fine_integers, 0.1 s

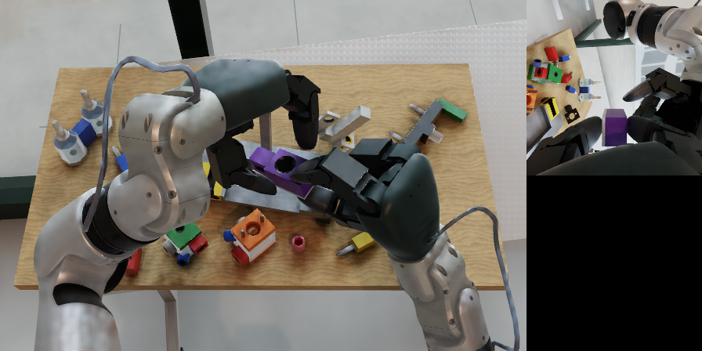R 249 -17 310, 30 93 -22, 12 20 97, 23, tips -26 64 123, -24 94 121, -53 37 50. L 261 -5 327, -38 -50 -78, 79 -61 1, 48, tips 22 52 121, 23 107 118, 49 35 46. Camera 1 3 803, 46 3 -89, 1 -100 -3
24882,-1661,31037,4329,22990,18454,2258,-2559,6414,12261,-2393,9355,12071,-5252,3696,5019,26135,-522,32715,24334,11925,-8517,4781,2159,5181,12066,2314,10707,11825,4908,3468,4645

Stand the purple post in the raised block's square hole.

24884,-1668,31042,4354,23002,18462,0,-2562,6400,12262,-2396,9367,12074,-5252,3696,5019,26830,3098,34232,23931,12504,-8752,5602,2170,5142,12069,2314,10707,11825,4908,3468,4644
